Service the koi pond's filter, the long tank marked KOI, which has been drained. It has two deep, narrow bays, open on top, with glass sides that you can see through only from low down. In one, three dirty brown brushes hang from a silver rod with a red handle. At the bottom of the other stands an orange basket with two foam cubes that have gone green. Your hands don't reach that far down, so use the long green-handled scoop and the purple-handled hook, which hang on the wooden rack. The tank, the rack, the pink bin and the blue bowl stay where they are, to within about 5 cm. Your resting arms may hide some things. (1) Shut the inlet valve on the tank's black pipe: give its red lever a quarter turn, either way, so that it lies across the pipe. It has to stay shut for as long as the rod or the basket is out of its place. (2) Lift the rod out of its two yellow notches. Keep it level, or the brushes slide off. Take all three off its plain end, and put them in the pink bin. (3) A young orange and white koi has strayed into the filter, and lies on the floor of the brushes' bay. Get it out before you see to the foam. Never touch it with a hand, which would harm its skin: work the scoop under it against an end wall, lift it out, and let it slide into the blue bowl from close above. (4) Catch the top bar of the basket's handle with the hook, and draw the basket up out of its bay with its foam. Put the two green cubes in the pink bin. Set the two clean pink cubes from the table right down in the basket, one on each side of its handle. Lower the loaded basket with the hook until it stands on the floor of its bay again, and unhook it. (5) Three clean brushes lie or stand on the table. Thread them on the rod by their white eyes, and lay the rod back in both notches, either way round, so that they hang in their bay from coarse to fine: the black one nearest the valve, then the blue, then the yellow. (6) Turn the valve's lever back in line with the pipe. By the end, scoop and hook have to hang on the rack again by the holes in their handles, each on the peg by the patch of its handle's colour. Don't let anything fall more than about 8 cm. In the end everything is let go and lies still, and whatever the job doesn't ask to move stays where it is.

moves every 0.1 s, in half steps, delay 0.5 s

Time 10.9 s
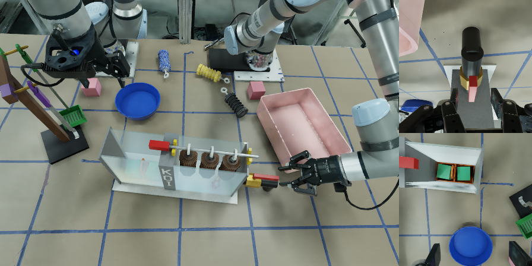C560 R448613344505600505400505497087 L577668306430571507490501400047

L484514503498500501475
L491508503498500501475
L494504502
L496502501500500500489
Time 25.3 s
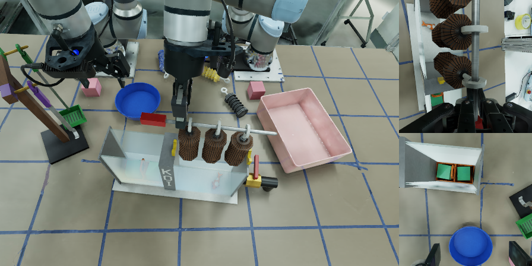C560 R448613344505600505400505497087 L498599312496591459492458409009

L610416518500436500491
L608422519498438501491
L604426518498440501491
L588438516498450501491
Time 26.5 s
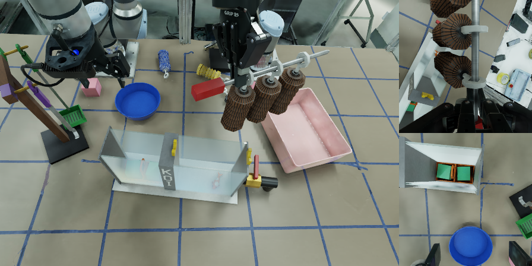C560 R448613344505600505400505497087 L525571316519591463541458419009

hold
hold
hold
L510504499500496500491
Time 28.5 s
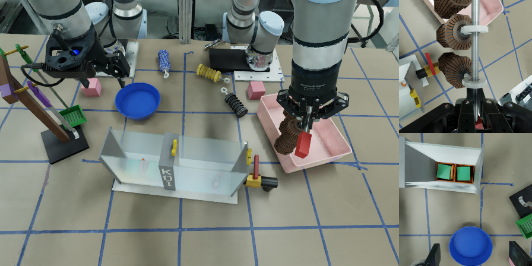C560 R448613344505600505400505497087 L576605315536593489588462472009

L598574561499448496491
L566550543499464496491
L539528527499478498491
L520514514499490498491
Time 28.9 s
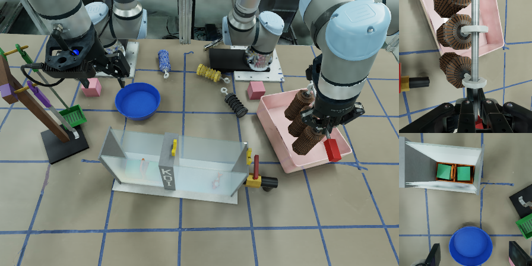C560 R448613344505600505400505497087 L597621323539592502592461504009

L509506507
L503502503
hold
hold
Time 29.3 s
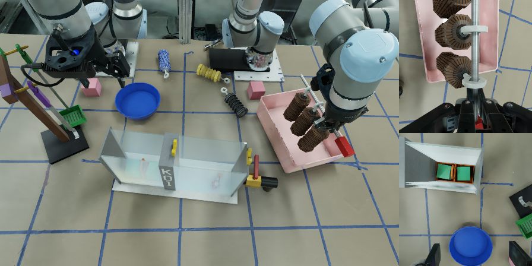C560 R448613344505600505400505497087 L608629330539591510589459522009

hold
hold
hold
hold
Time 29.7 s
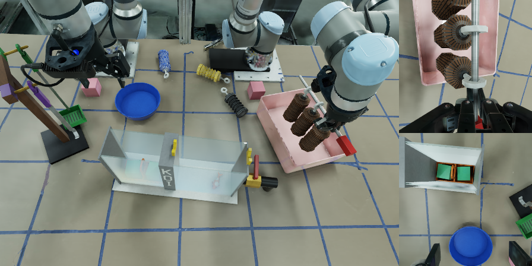C560 R448613344505600505400505497087 L609630331540591511588459524009

hold
L500512500
L502524499
L502528499503500501491
L502538499
L502544499
L503550501
L503542501
L503544501
L502544499
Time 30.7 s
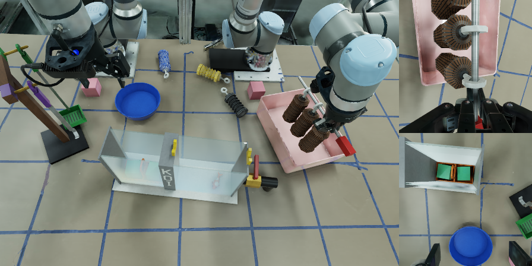C560 R448613344505600505400505497087 L609632331540591511588459524009

L502548499
L502546499
L502548499
L502550499
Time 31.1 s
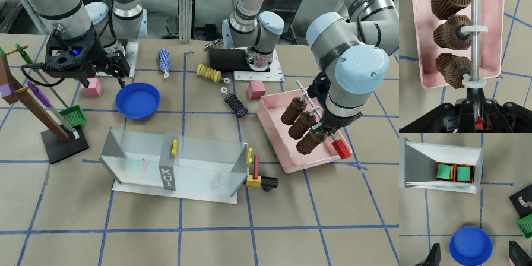C560 R448613344505600505400505497087 L609637331540591511588459524009

L502552499503500501491
L502550499
L502552499
L500552500
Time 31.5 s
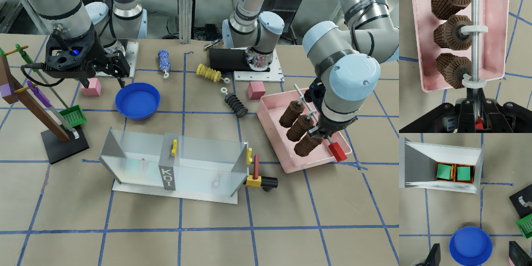C560 R448613344505600505400505497087 L609642331540591511588459524009

L499554498
L499552498
L502550493
L503550490
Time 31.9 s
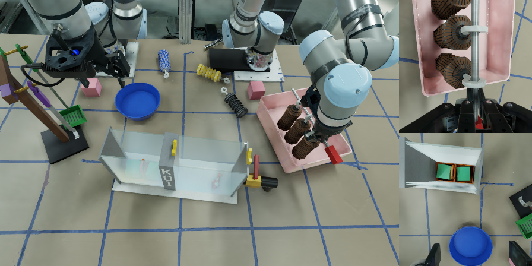C560 R448613344505600505400505497087 L610647331539591512588459524009

L504550486
L507540476
L510528469
L512518462
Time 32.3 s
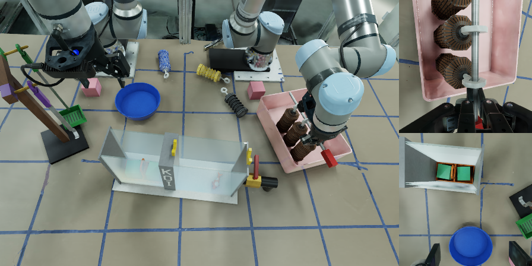C560 R448613344505600505400505497087 L610653331539591512588459524009

L513510457
L514506455
L514506455
L513504453
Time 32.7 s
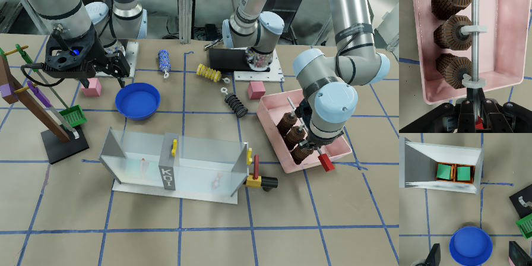C560 R448613344505600505400505497087 L610658329539591512588459523009

L514504455
L514504455
L513504453
L513504453
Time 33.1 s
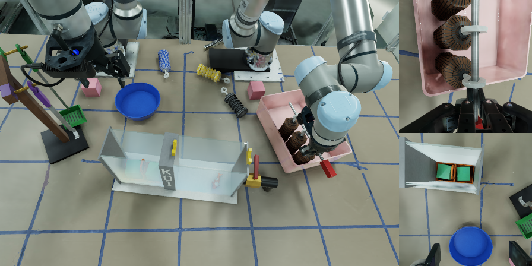C560 R448613344505600505400505497087 L612659324539591512588459524009

L514504455
L514504455
L514504455
L513504453
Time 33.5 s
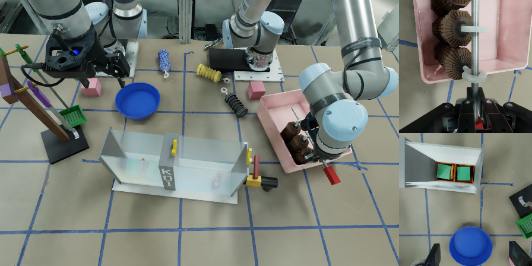C560 R448613344505600505400505497087 L613659318539591512588459524009

L514504455
L513504453
L513504453
L513504453
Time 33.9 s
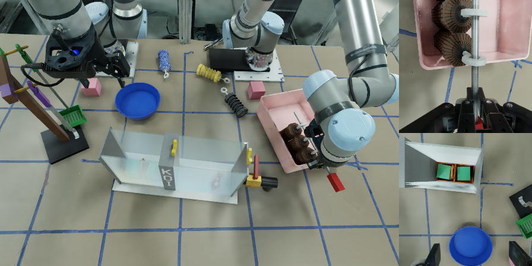C560 R448613344505600505400505497087 L614659313539591512588459524009

L514504455
L514504455
L514506455
L515506452
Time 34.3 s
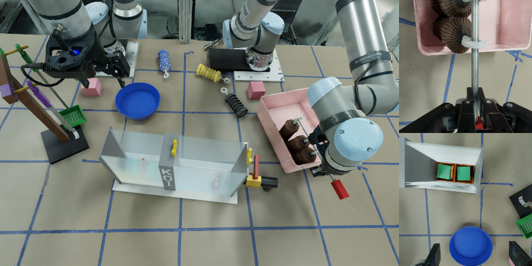C560 R448613344505600505400505497087 L616659307539591512588459524009

L514506455
L514504455
L514504455
L516504454
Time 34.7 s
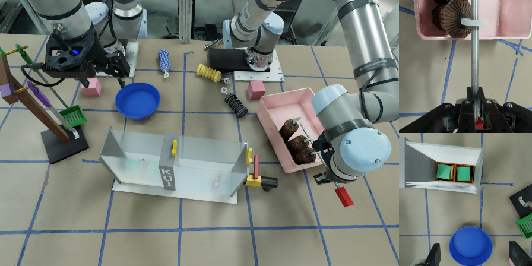C560 R448613344505600505400505497087 L617659302539591512588459524009

L514504455
L514506455
L514506455
L515506452
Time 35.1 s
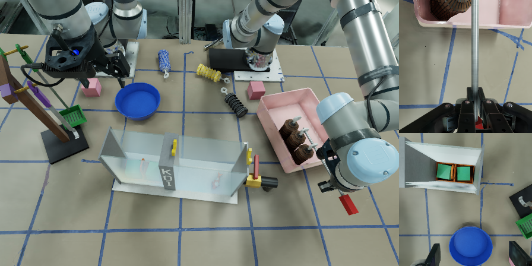C560 R448613344505600505400505497087 L619659296539591512588459524009

L514506455
L514506455
L514506455
L516506454
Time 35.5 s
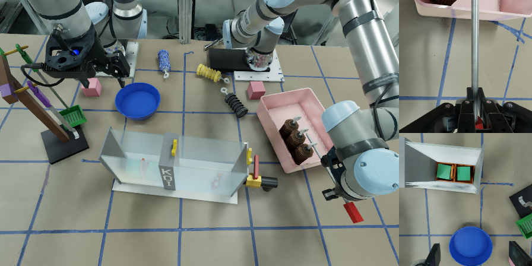C560 R448613344505600505400505497087 L620659291539591512588459524009

L514506455
L514506455
L514504455
L516504454
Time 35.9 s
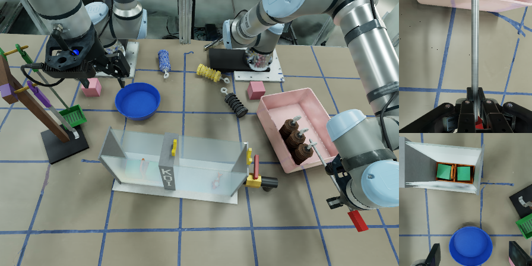C560 R448613344505600505400505497087 L622659285539591512588459524009

L514506455
L516506454
L514506455
L514506457
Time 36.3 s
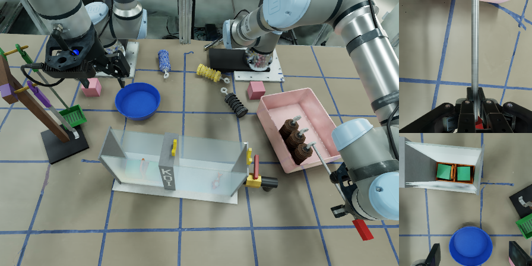C560 R448613344505600505400505497087 L623659279539591512588459524009

L513504459
L511504466
L514486461
L516470454
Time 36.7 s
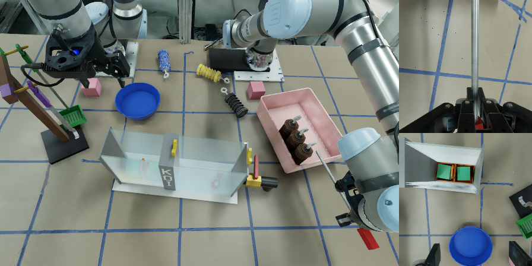C560 R448613344505600505400505497087 L625659274539591512588459524009

L516460454
L513456457
L510468469
L506480481
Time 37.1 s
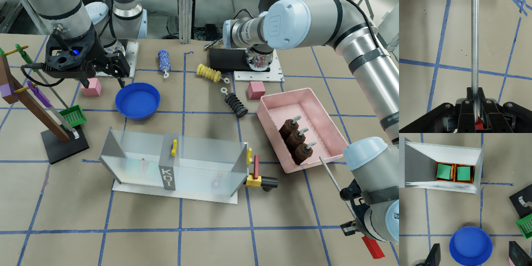C560 R448613344505600505400505497087 L626659269539591512588459524009

L505492490
L503498497
hold
L503504501
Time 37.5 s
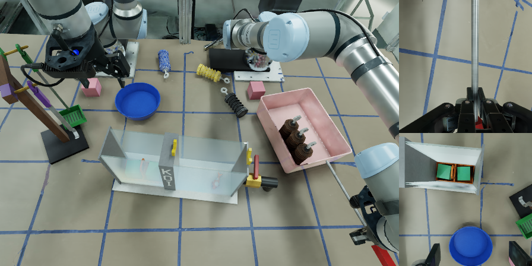C560 R448613344505600505400505497087 L628653264539591512588459524009

L503506501
L503506501
L502506499
L502506499
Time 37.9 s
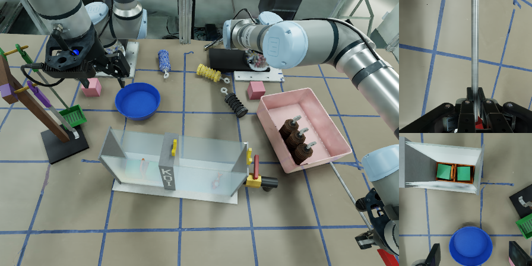C560 R448613344505600505400505497087 L628652262539591512588459524009

L502506499
L502506499
L501504502
L501504502
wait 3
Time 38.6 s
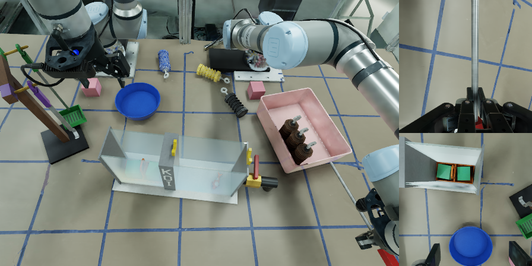C560 R448613344505600505400505497087 L628652262539591512588459524009

hold
hold
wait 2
L499496498
L502500499498496501491
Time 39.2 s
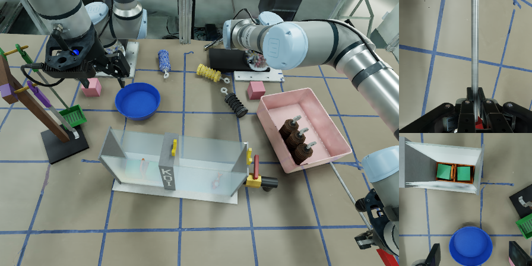C560 R448613344505600505400505497087 L628653262539591513588459523009

L503508503496490501491
L507522508491478505491
L512542515487464507491
L516560522482448510491
L519576529479434514491
L522588537476422515491
L522598543474410518491
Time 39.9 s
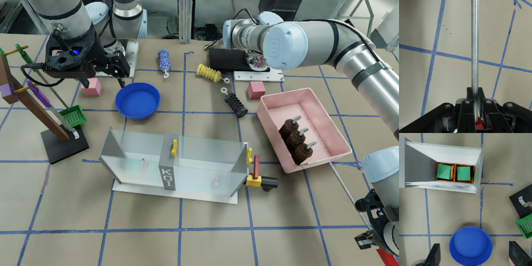C560 R448613344505600505400505497087 L629653263538591513588460526009

L521604552474402518491
L519608559477394519491
L514610565478390521491
L512606570481390519491
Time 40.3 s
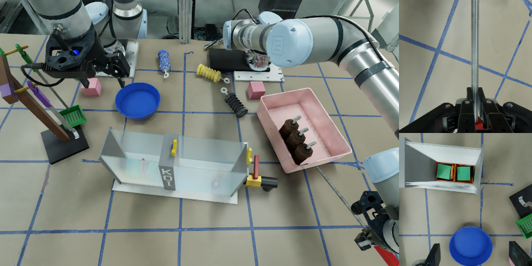C560 R448613344505600505400505497087 L631661265531594514581466547009

L506602572484390521491
L503594573486394520491
L499586570490400519491
L495574565491410518491
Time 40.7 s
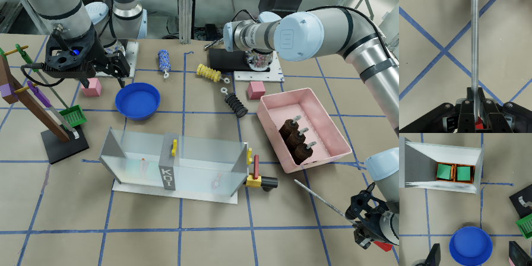C560 R448613344505600505400505497087 L633674272518597514557478579009

L495562557495422515491
L494548549496436512491
L496534536499454509491
L495522523500470506491
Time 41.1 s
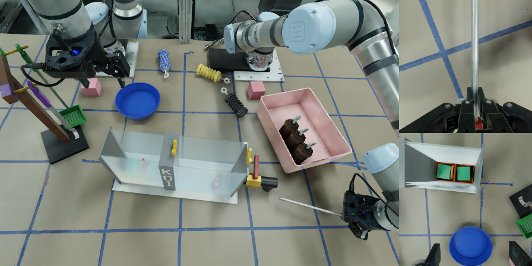C560 R448613344505600505400505497087 L634686280504599512518487598009

L498512513499482504491
L498506507499490503491
hold
hold
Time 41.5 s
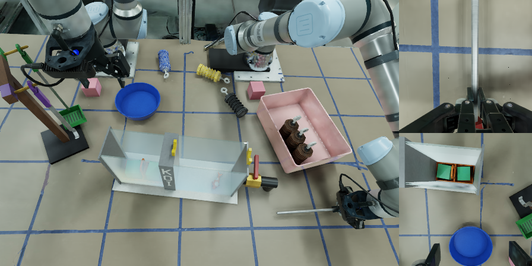C560 R448613344505600505400505497087 L634693287495599510488490599009

hold
hold
hold
hold
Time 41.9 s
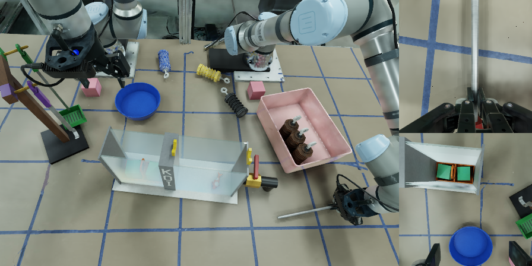C560 R448613344505600505400505497087 L633695289493599509481490598009

L499500498500500500524
L499500498502500499524
L499500498502500499524
L500500500502500499524
L500502500500502500513
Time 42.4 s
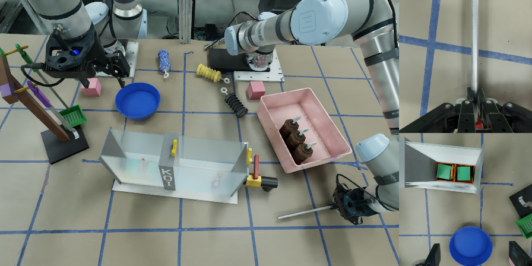C560 R448613344505600505400505497087 L633695289492599509480490597009

L498504501
L498504501
L498504501
hold
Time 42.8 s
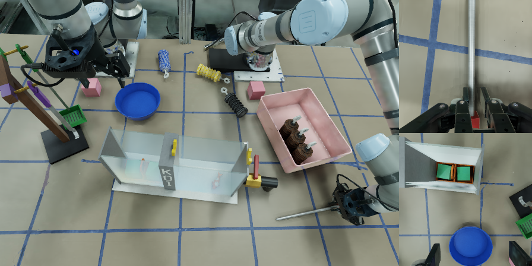C560 R448613344505600505400505497087 L633694289493599509480490597032

hold
hold
hold
L499486498
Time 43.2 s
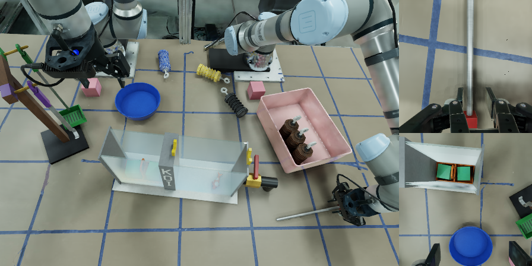C560 R448613344505600505400505497087 L633694289493599509480490597033

L501470497
L503434497502498499540
L504400494500498500540
L504384494500498500540
L504378494500500500540
L503394497500500500527
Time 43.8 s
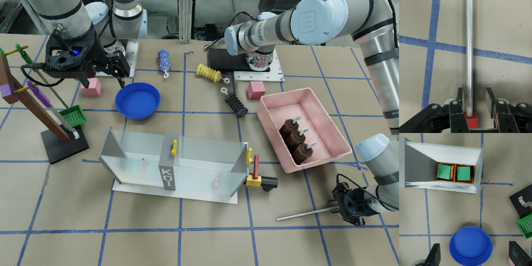C560 R448613344505600505400505497087 L633694289492599509481490598033

L503412497500500500513
L504440499
L502462499
L502478499
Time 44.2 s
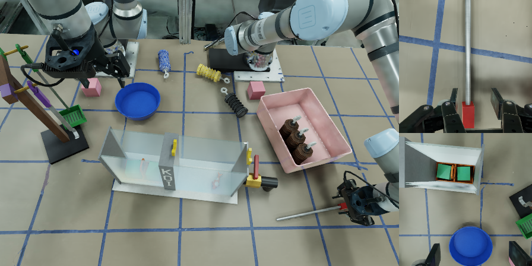C560 R448613344505600505400505497087 L634683288492599509480490597060

L502488499
L502492499
L502494499
L502496499
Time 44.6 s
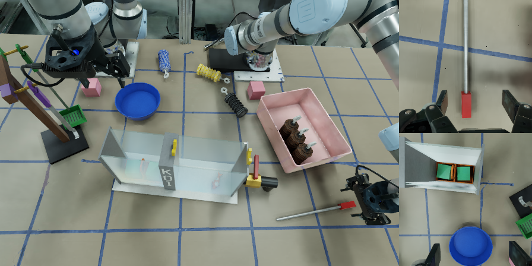C560 R448613344505600505400505497087 L634674288492599509481489598074

L502496499
hold
hold
hold
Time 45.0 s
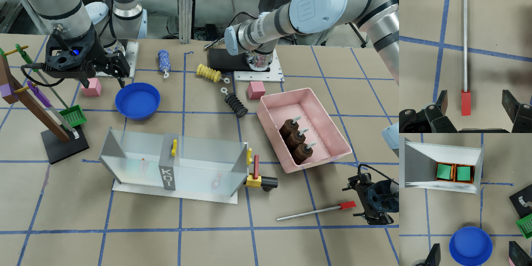C560 R448613344505600505400505497087 L634673288492599509481489598074

hold
R490500501499504503500
R461498510491516510500
R419496522481534519500
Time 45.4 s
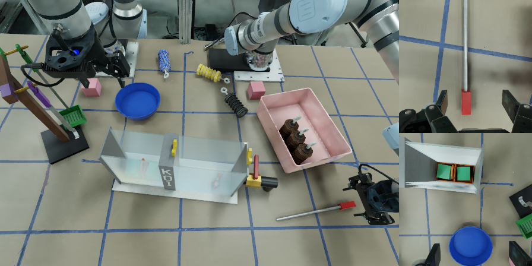C560 R448613344505600505400505497087 L634672288492599509480490597074

R372492539468556528500
R328488559456576537500
R297486580445594543500
R279486601436606546500
R275488620429614544500
R285490631425614541500
R307494634428606536500
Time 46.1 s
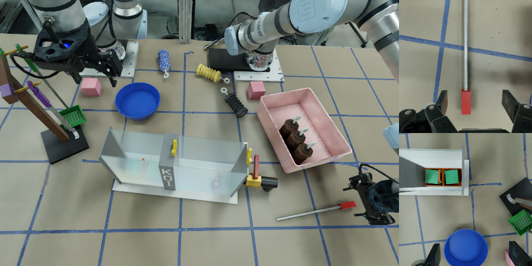C560 R437612347497600497401497512087 L634672288492599509480490597074

R341496622435592531500
R384498598449570522500
R426500566465546515500
R457500541480526509500
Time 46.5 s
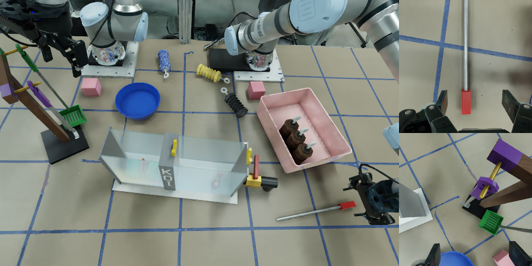C560 R411610359472593477417489555087 L634672288492599509480490597074

R478500521489514504500
R489500510496506501500
R495500504
hold
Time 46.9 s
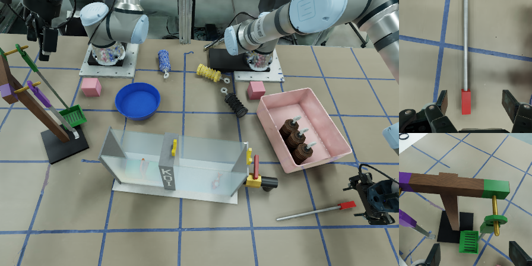C560 R392610373451581469445499583087 L634672288492599509480490597074

hold
hold
hold
R493510498500500500466
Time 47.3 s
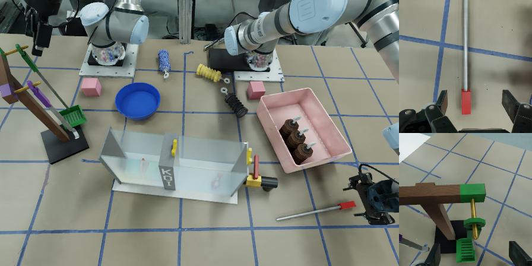C560 R391610375448579468448501586087 L634672288492599509480490597074

R487520494501500502466
R487520494501500502466
R484528491
R481532490501500502473
R484528491500500500490
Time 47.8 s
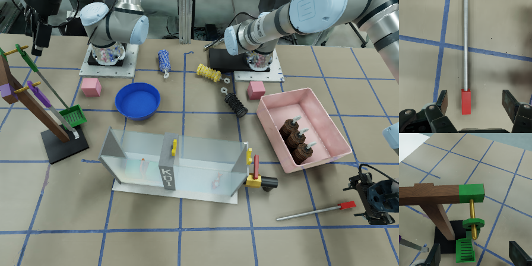C560 R390610375448580468448501586087 L634672288492599509480490597074

R481530490
R481530490
R481532490
R479534488
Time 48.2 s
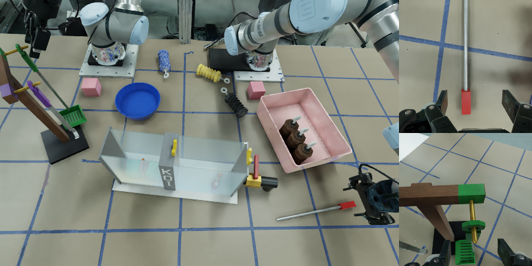C560 R389613374448579469448500586053 L634672288492599509480490597074

R481532488
R481532488
R487524492501500502460
R490516495501500502460
